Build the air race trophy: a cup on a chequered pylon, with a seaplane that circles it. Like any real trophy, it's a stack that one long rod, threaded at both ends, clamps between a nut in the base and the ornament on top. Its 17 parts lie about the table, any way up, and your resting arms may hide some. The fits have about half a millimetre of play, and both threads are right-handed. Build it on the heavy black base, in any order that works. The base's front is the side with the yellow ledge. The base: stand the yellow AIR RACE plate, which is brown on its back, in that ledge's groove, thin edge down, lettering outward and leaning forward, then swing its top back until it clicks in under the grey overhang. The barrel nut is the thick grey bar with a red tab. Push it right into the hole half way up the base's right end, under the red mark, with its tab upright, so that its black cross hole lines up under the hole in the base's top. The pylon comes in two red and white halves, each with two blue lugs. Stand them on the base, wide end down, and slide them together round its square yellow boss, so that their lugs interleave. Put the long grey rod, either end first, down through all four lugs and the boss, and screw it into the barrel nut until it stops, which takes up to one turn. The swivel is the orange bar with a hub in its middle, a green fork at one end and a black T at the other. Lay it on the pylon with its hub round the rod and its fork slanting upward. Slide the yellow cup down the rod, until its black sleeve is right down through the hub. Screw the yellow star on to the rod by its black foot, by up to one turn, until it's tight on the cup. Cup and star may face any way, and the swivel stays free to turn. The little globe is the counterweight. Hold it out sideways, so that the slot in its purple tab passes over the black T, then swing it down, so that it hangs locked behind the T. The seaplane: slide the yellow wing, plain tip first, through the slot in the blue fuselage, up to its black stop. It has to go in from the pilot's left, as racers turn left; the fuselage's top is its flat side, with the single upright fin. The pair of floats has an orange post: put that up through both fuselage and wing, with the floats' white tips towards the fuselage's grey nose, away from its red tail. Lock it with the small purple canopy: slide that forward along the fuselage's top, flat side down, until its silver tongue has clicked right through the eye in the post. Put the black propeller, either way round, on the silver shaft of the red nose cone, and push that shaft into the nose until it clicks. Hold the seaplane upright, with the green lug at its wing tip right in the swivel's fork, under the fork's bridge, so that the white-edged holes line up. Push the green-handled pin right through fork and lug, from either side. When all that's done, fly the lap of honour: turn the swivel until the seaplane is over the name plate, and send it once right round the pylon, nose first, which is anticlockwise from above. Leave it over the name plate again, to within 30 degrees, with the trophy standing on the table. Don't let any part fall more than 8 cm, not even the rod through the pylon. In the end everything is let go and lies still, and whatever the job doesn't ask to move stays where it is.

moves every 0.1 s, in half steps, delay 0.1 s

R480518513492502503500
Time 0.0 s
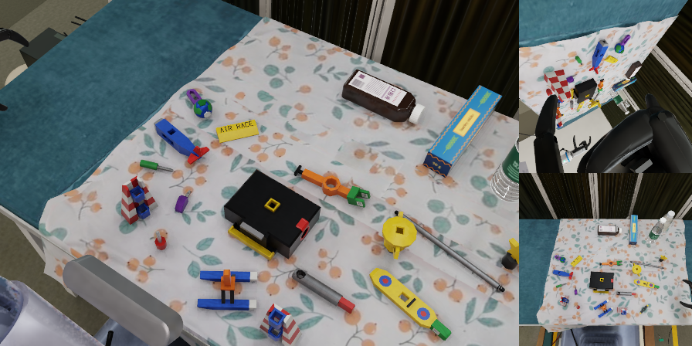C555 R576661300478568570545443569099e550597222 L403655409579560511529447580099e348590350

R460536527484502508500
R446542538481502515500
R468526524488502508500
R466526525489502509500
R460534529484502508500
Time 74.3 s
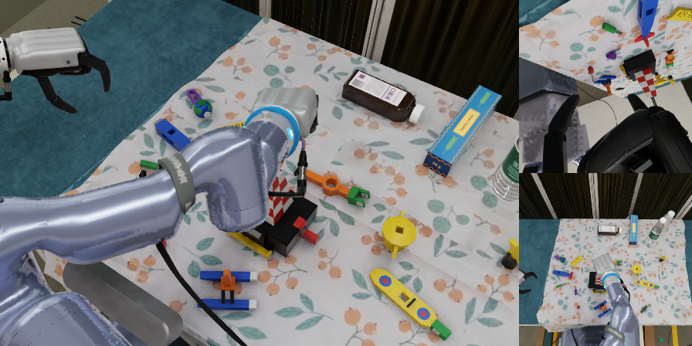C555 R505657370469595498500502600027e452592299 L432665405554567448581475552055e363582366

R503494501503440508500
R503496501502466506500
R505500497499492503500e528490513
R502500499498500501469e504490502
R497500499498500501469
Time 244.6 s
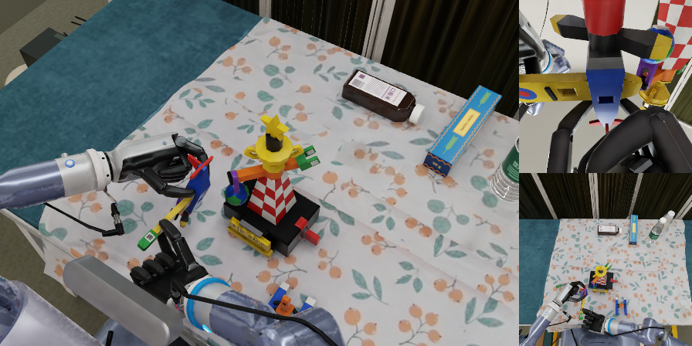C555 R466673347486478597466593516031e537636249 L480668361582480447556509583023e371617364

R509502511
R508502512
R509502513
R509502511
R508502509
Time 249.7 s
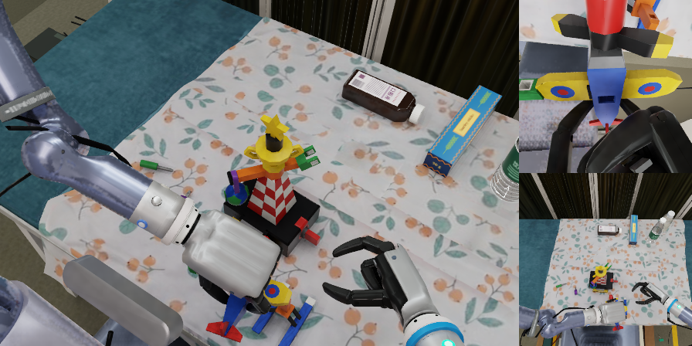C555 R530664325406509532533513594046e550599222 L500675318483585450590492456023e422590376

R550500486509494467500 L538540510510520501490
R552500487509494467500 L533552509510518501490e584480468
R565500483514490452500 L529530507512516497490
R587500478517490443500 L512506497507510496490
R583500476514490442500 L502498496
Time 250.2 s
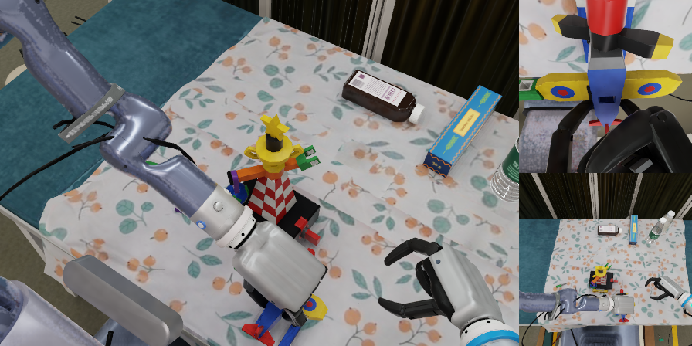C555 R547664320415545526524489596046e548599218 L507683319476587456584495446023e431593372

R581498477512492442500e486508483
R582498479512494442500
R582500479512496442500
R548500485507498467500
R513498494503500493500
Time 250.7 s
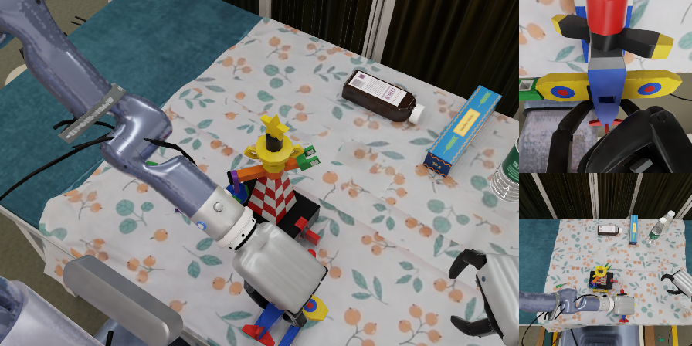C555 R566664316443577528509472596046e544602214 L507683319476587457584495446023e432593372

hold
hold
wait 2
L500502500498502501490
L501504502495504503490
L501512502
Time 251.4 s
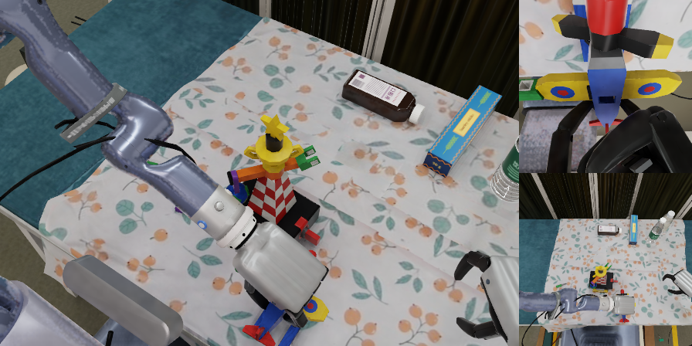C555 R566664316442577528509472596046e544602214 L507684319475586454584495445023e433593372

L500514500
L498512497
L497512499
L498516501
L497514499
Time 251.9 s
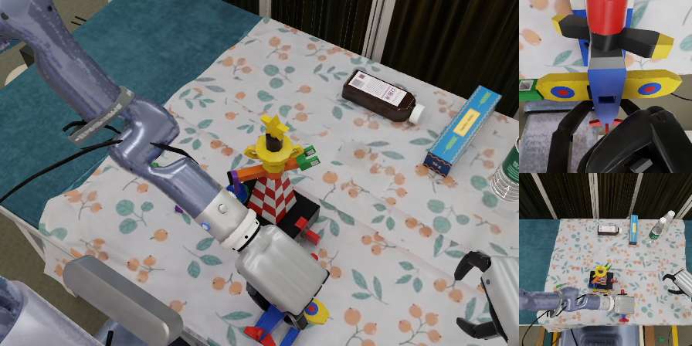C555 R566664316442577528509472596046e544602214 L508687319475586456583495444023e435594370

L497512499
L497514499
L498514501
L498514501
L497514499
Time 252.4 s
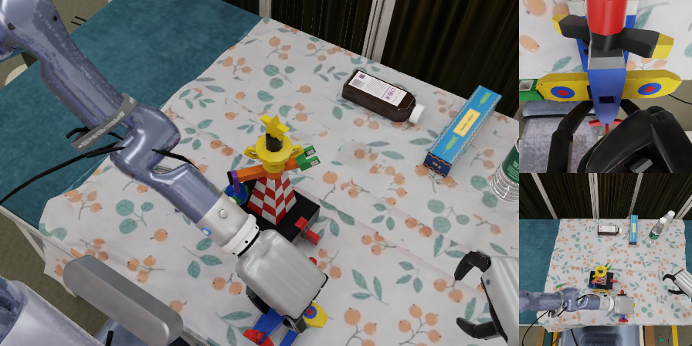C555 R566664316442577528509472596046e544602214 L508690319475586456583495444023e435597369

L497512499
L497512499
L499514498
L497514499
L497514499
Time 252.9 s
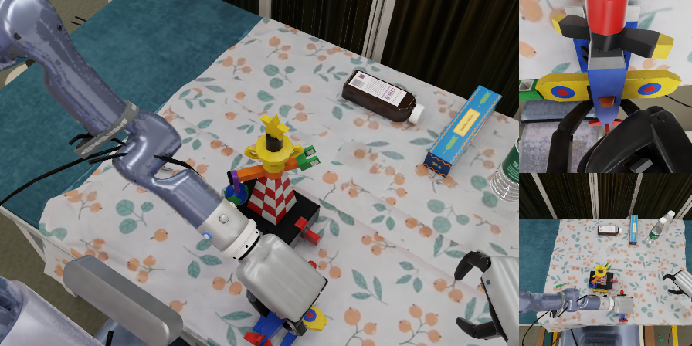C555 R566664316442577528509472596046e544602214 L508693319475586456583495444023e436599369

L498514501
L497512499
L497506499
L497504499
L497504499
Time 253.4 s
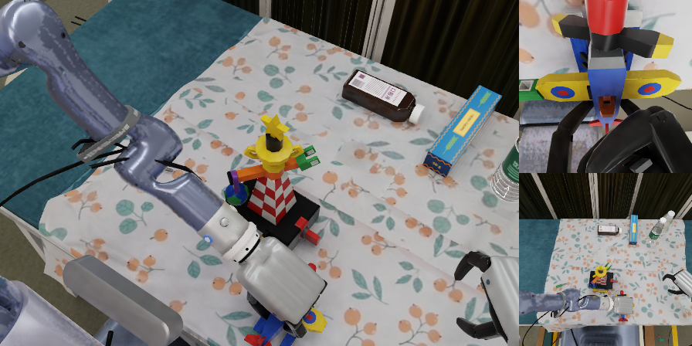C555 R566664316442577528509472596046e544602214 L508694319475586455583495444023e436601368

L496502501
L496502501
L496502501
L496504501
L496504501
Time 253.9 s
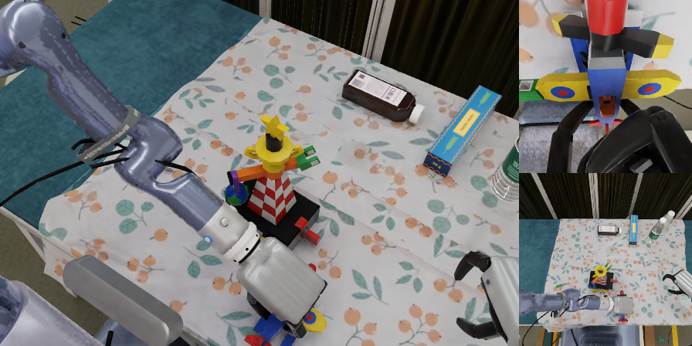C555 R566664316442577528509472596046e544602214 L508694319475586455583495444023e436601368

L498502501
hold
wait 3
L498502501501500502528
L498502501501500502528
L498502501501500502520
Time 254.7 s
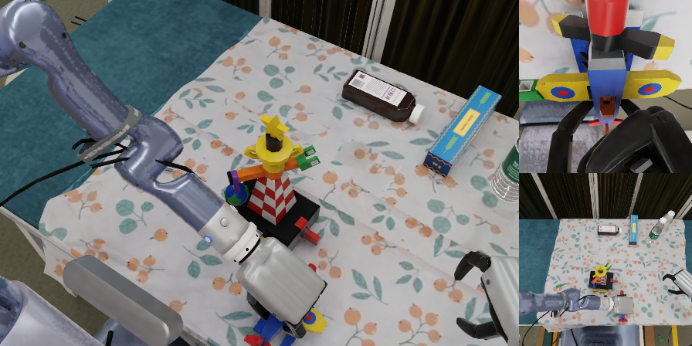C555 R566664316442577528509472596046e544602214 L507696319473586456583497444037e437601368

L505492497499500498505
L507492496
L506494498
hold
L506486508
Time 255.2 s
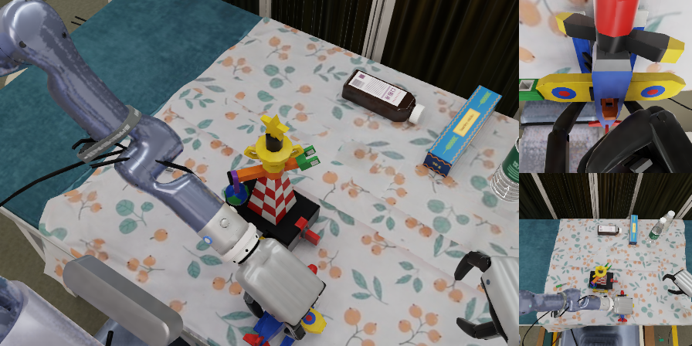C555 R566664316442577528509472596046e544602214 L507695319474586456583496444039e437599368

L507474514
L509468518
L507470514
L480476523
L450482533500498500500
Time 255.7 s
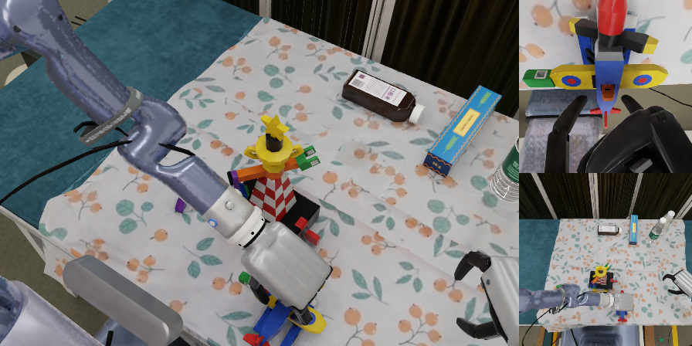C555 R566664316442577528509472596046e544602214 L508687323474586455583495444039e436594370

L434486542
L459492525
L461494524500496500500
L448494530499492498500
L438494544500488500500
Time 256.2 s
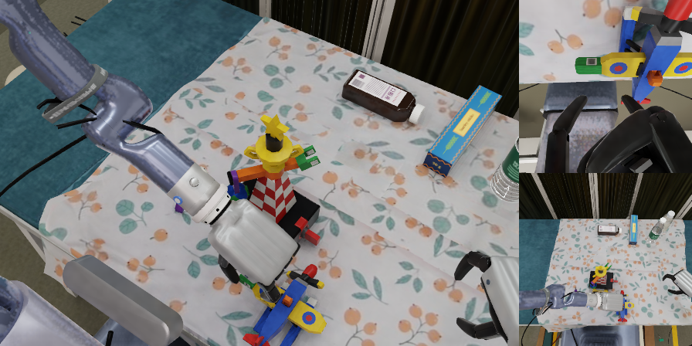C555 R566664316442577528509472596046e544602214 L496685331477586455585495447039e425590375

L460498527498492501500
L463504527498486501493
L452510537501478497493
L440516547500472500500
L463510527497482502500
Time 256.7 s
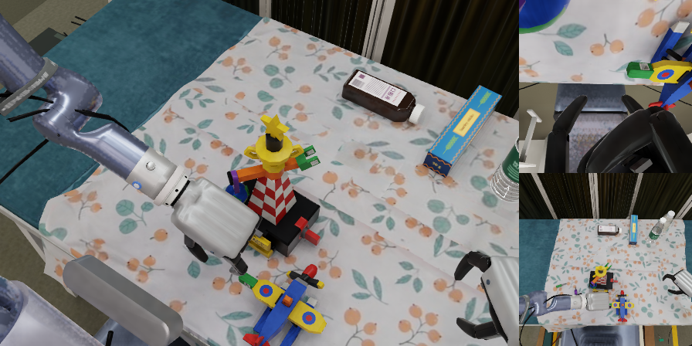C555 R566664316442577528509472596046e544602214 L484686340485587453591494460039e409591379

L466508528498482501500
L453510538501476497500
L438516548499470498500
L463510527497482499500
L477510534498492501500
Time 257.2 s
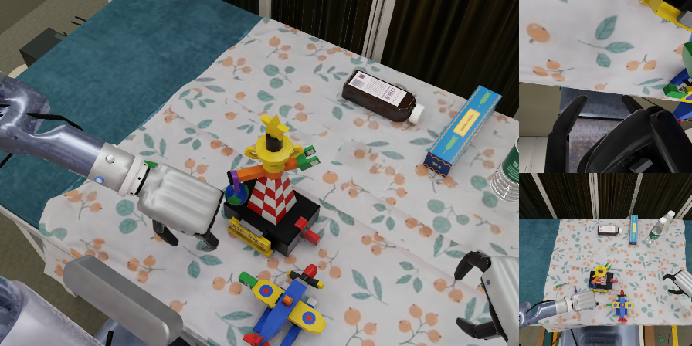C555 R566664316442577528509472596046e544602214 L473689349494587450597494477038e395593379

L478514553
L472520569506498501500
L484518566506506501500
L495518568502514503500
L501518567503520505500
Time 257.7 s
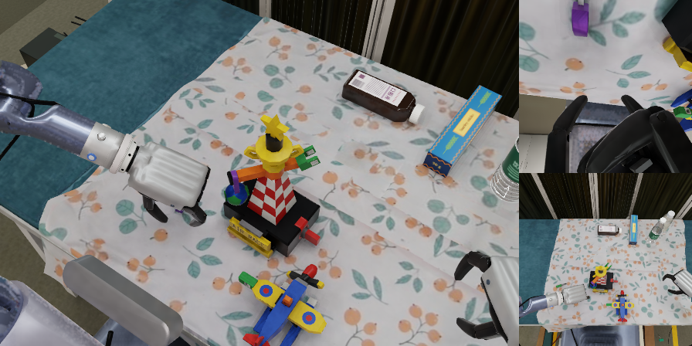C555 R566664316442577528509472596046e544602214 L469693364492586450597495476038e397593379

L502514539505516504500
L501512531504512502500
L500512529499510503500
L501512533501510502500
L501508523501508502500
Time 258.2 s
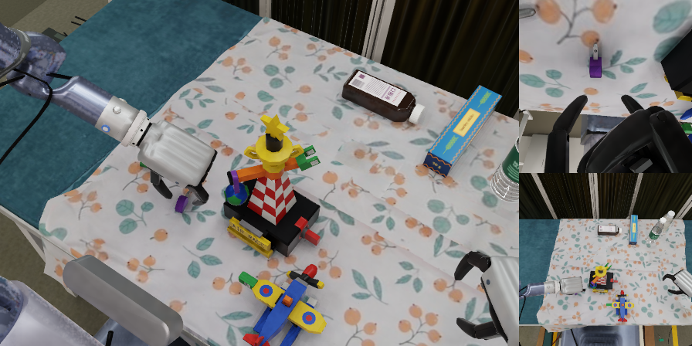C555 R566664316442577528509472596046e544602214 L470695375485586452594498466038e406596379

L499508517501506502500
L500508514501506502500
L499508510
L499506510501506502500
L498506511
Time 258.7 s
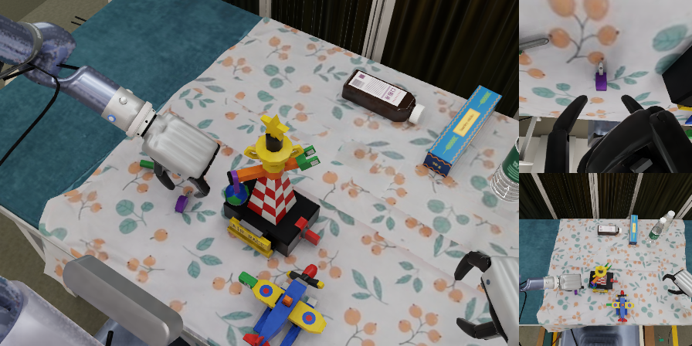C555 R566664316442577528509472596046e544602214 L470697379482587453593499463038e409600378

L501506512
L499504506
L497504499
L498504497
L498504497
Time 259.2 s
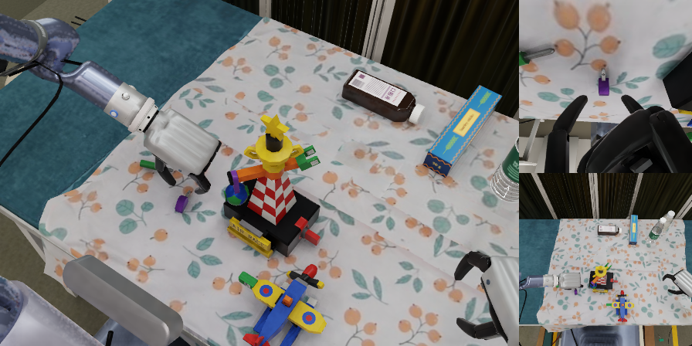C555 R566664316442577528509472596046e544602214 L470697380481587454592500461038e410602378

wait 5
L497512495498502501500
L495520489
L495516489
L496514491
L497514492501500502500
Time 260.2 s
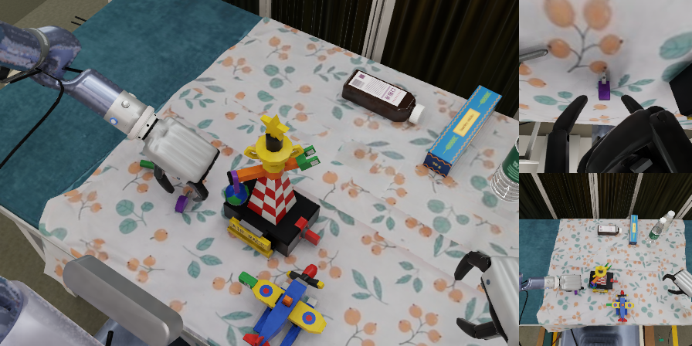C555 R566664316442577528509472596046e544602214 L469701378480586453592500460038e410605377

L497514492
L498512494
L498512494
L498510497
L500508500500498500484
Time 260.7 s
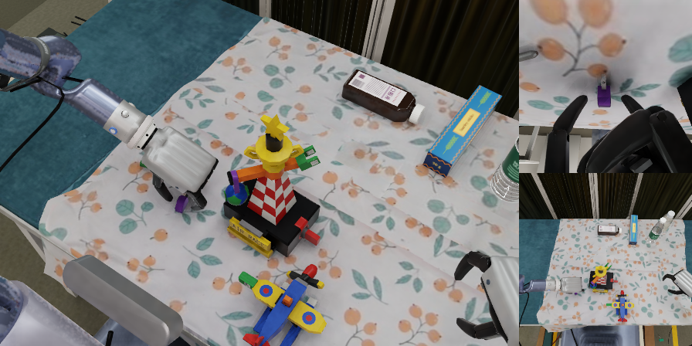C555 R566664316442577528509472596047e544602214 L468704376479586453592501460038e410606377

L501506502500498500484
L501504502500500500491
L501502502
L501502502500500500483
L500500500500500500483
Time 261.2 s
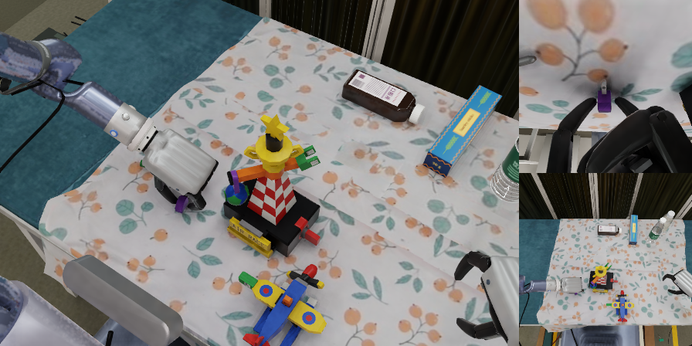C555 R566664316442577528509472596047e544602214 L468705377479586453592501461013e410608376

L500500500500500500491
L500500500500500500491
L499500503500500500491
hold
hold
hold
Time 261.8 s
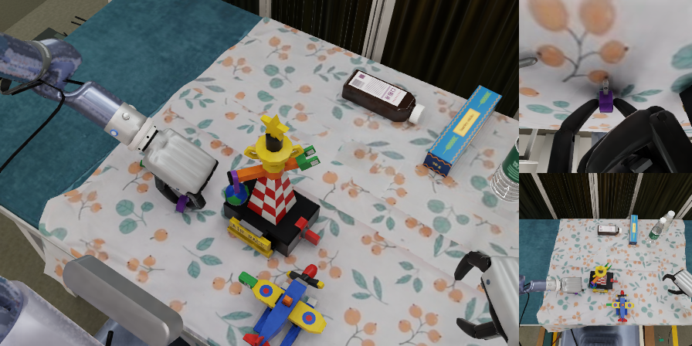C555 R566664316442577528509472596047e544603214 L468705377479586453592501461013e410606376

hold
R484512501498504508500 L499476498
R468524499497508517500 L499452498
R460530498497510521500 L506436487
R464528497496510519500 L509438467503498501491
R476518499497506514500 L506458469
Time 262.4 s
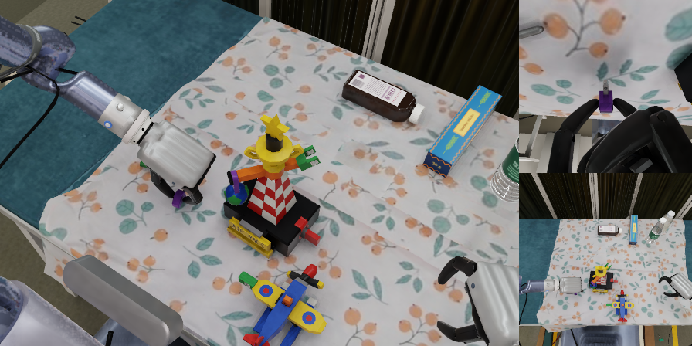C555 R559668316435570530518475595047e542605212 L468695372479586454592501460013e409596379

R480516499498504511500 L507464467
R477518498499506513500 L504462456
R472520497497508514500 L509454441501500502491
R473520499497508514500 L508458444
R473520499498508516500 L508456444
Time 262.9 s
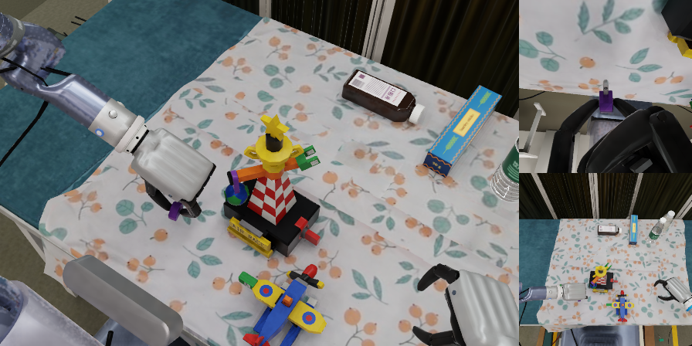C555 R554672315430563533525479594047e540608211 L469686360478586455592503460013e406582379

R473520499498508516500 L507458445499500503491
R473520499497508514500 L518464445
R471520500498508516500 L530470444502500499491
R473520499498506516500 L532474447
R474520498499506513500 L541486453501500497491
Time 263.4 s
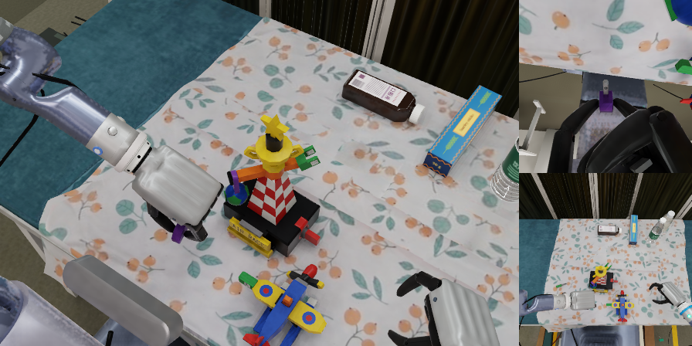C555 R547677315424554537533484593047e536611210 L473678345477586455591503459013e405577378

R473520499499508513500 L553498460
R473520499497508514500 L558502457498502497491
R473520499497508514500 L559502456498502497491
R473520499500508514500 L562502456499502496491
R473520499500508514500 L559500456497500495491
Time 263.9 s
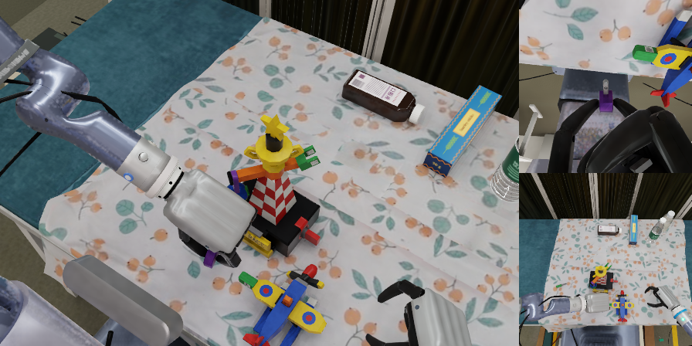C555 R541682315421546541541489591047e533616209 L488678335480588458590500457013e410584379

R473520499497508514500 L557502455498502497491
R473520499497508514500 L557504455496502498491
R471518500500508514500 L557502452496504498491
R474518498500508514500 L549504451496512501491e550524486
R477518498499508513500 L537506451495518503491
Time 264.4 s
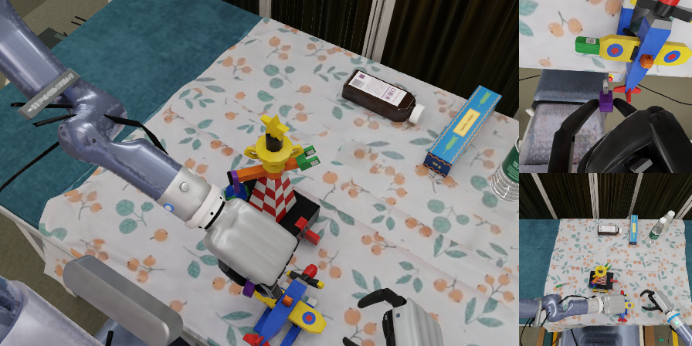C555 R534686315419536546548494588047e528620208 L501679323479586454589497454013e421591376

R482516498499506510500 L527512465503520501491
R484514498498506508500 L523510473504518499491
R487510499499504506500 L518506476500512500491
R487510499499504506500 L512510489503508498491
R486508500500504507500 L506516494
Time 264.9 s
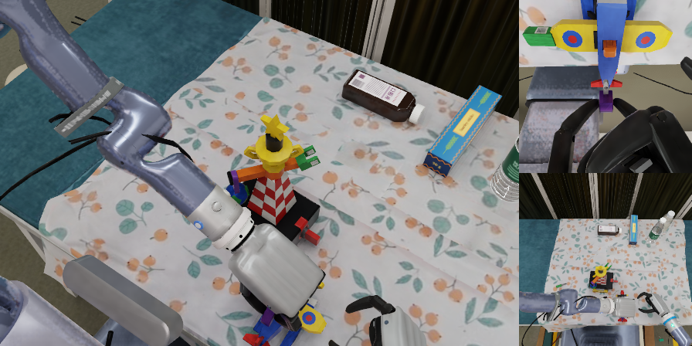C555 R531689315419531550552498585047e524623207 L506681316473586457583498444013e433591372

R487510499500504507500 L503518498500502500491
R487510499499504506500 L502516499
R489510498499504506500 L504514499
R487508499499502506500 L504512495
R488508501499502506500 L503514498500502500491
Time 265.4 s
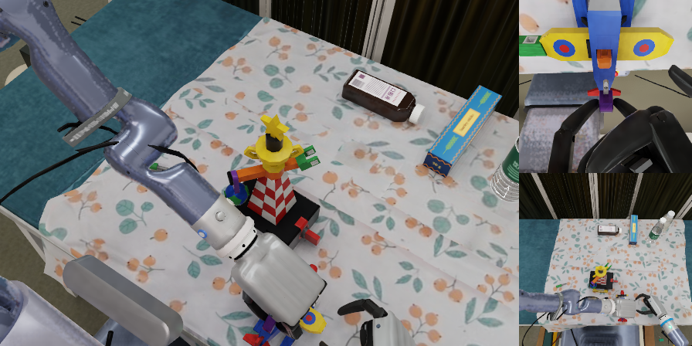C555 R528691315419528552554501584047e522625207 L506686315472586457582498443013e435593370

R494506499 L503508501
R498504497
L502496499
hold
hold
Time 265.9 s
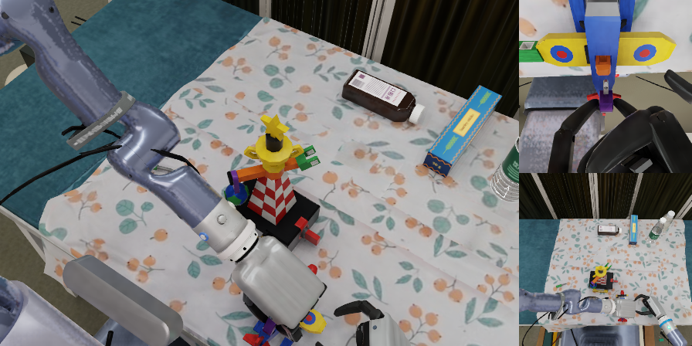C555 R527692315419527553555502583047e521625207 L506687315471586457581498442013e436594370

hold
hold
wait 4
R490502507502502499500
R482506512
R482504512
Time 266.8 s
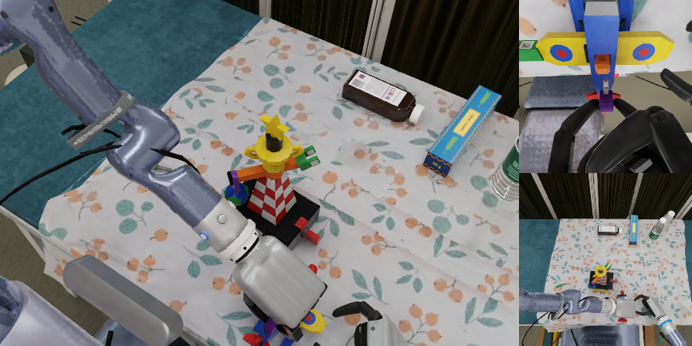C555 R525692316420527554556502583047e519626207 L506686315472586457582498442013e436593370

R485502510499502498500
R487504509
R487502509
R488504508502502499500
R490502507
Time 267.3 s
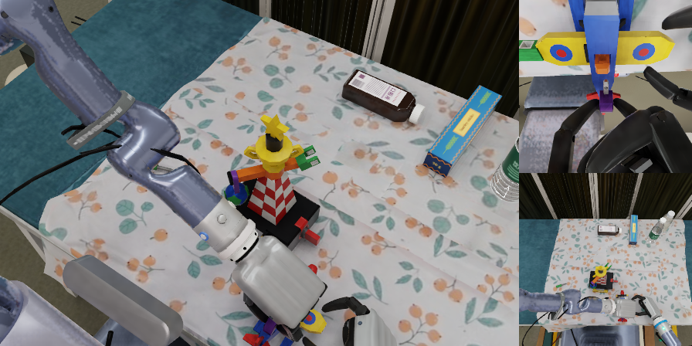C555 R522693318421527555557501582047e515629208 L506686315472586457582498442013e436593370

R492502506
R492502506
R493502504
R497500502
R499500503499500498460
